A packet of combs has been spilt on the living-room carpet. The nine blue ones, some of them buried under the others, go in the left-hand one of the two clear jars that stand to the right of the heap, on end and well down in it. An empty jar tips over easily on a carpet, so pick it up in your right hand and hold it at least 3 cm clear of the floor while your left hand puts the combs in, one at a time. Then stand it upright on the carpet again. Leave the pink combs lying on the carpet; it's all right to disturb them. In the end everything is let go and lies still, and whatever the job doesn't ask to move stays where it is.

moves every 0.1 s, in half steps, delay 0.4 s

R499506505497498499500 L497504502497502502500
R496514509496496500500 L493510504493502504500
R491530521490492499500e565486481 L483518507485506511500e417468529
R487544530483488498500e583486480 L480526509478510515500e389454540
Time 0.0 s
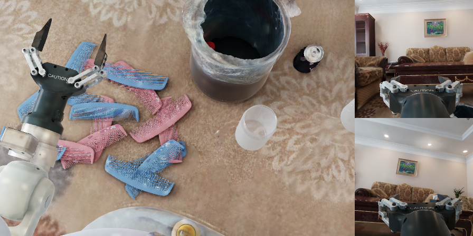C573 R594653281541470586588488453102e525667136 L453674346530491595595502470101e403669190

R479564544476482498500 L470532512469514522500
R479576551474480499500 L461542516463514524500
R476588562468476497500 L458544515461516529500
R473600570463472496500 L456554511455518530500
R472600569463472496500 L463560496457514529500
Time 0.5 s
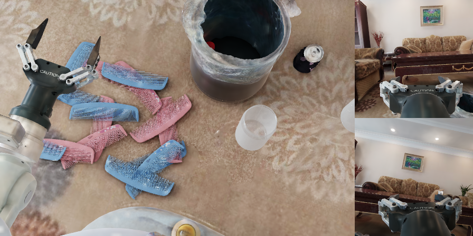C573 R591662287533480592591482463102e537666135 L448681348536512592593504463101e389663197

R473600566463472496500 L470566483460508527500
R470598549463470496500 L485582458460504523500e442448556
R475594533461470497500 L492582445466500522500e449448552
R478594510459468496500 L506598418466496522500
R478588494458468494500 L518600407467494519500
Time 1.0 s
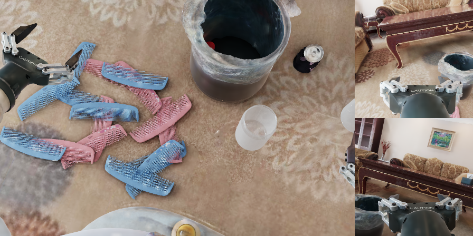C573 R585685302512508599596473490102e556668140 L439694348539552576586509450101e373655210

R481588471455468494500 L523602399469494518500e457454587
R477584456456466495500 L520602399469494518500
R483582445456466495500 L521604396466494517500
R481582439453466494500 L520600401469494518500e504538592
R485572446459470493500 L516594410473494518500e515548579
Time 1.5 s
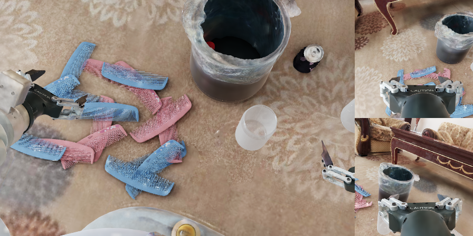C573 R577711304483548586591474533102e582664151 L439719329522580555587509452101e361646227

R488564454465472495500 L516586419474494515500
R490554462471478498500 L514570437479494512500
R496542472477484497500 L512556449483496510500e526546529
R495528480485490497500 L508538466488498507500e514522536
R498516488490494499500 L502522483494498506500
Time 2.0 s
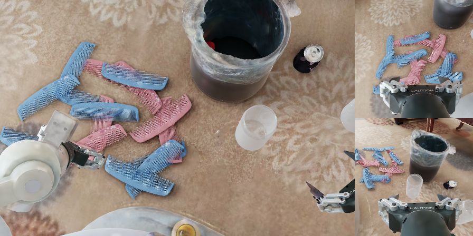C573 R572729290465574557577488563102e598655159 L442741307507594534589510455101e360650245

R501508495495496499500 L498510492
R504504500 L501506495e497494511
Le495490515
hold
hold
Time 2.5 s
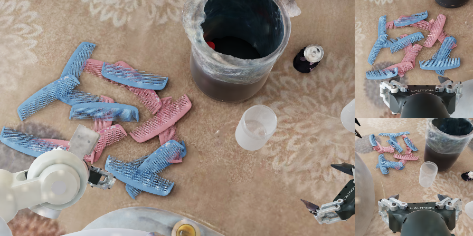C573 R570736284461583540569498572102e603655167 L444751297499597523590511457101e366660250

hold
R494518513507506505500
R487534526512510509500
R470572549523520519500
R464598574534528527500
R456622571534532531500
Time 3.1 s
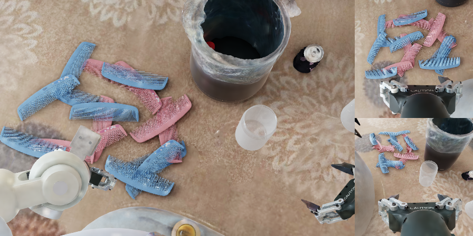C573 R570737285461582541569497572102e602657167 L445752296499597523590511457101e366660252

R462626575534534531500
R467616567527528526500
R472606560520522519500
R488568544509514508500
R491546521500506504500
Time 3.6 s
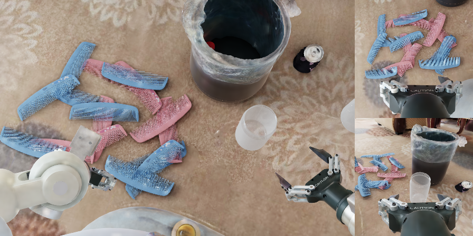C573 R561756303458558570583494555102e585676169 L445752296499597523590511457101e366660252

R504516511
R502506503
hold
hold
hold
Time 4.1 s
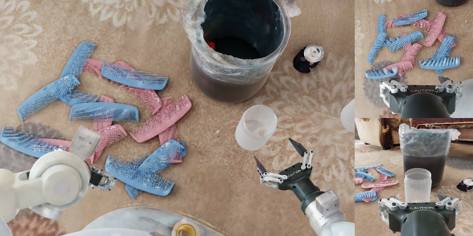C573 R555774314462544581590498543102e569690181 L445752296499597523590511457101e366660252

R496504509
R490510519
R481516536
R478524547
R478524550
R478524547
R481524543
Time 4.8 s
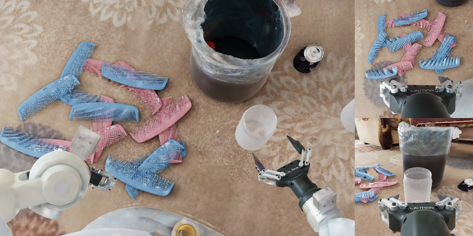C573 R553777318462544581590498543102e567692186 L445752296499597523590511457101e366660252

R481524543
R487520533
R491514521
R498508508499500498460
R499504503499500498460
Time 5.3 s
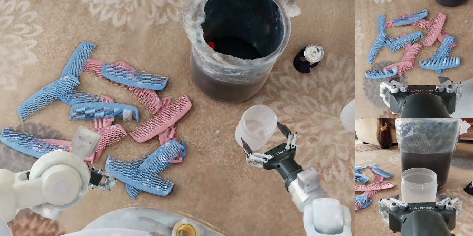C573 R548782329461543581590498544102e564695197 L445752296499597523590511457101e366660252

R501500502500500500460
R501500502500500500460
R501500502500500500460
R500500500500500500460
hold
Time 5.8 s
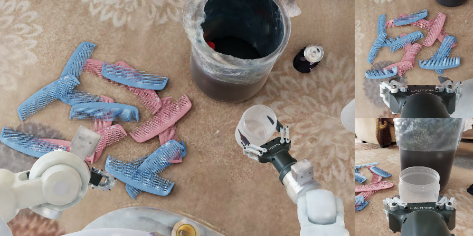C573 R546784332462544581590498544087e562696202 L445752296499597523590511457101e365659252

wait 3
R500490500 L503504510498508497491
R500482500 L505510518494514494491
R500464496500502504490 L505522545489528493474e487442606
R501452490498502508490 L512534562483540491478e496412666
R502452476493504520490 L502544589487552501478
R504456466489506529490 L505554589488558507488
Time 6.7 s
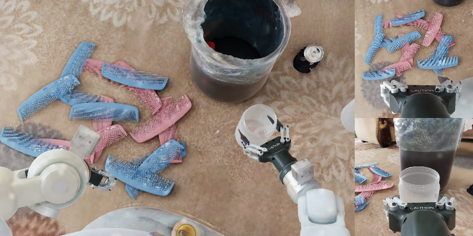C573 R546783333461544581590498544087e563696200 L445753298502598521587508452094e365655259

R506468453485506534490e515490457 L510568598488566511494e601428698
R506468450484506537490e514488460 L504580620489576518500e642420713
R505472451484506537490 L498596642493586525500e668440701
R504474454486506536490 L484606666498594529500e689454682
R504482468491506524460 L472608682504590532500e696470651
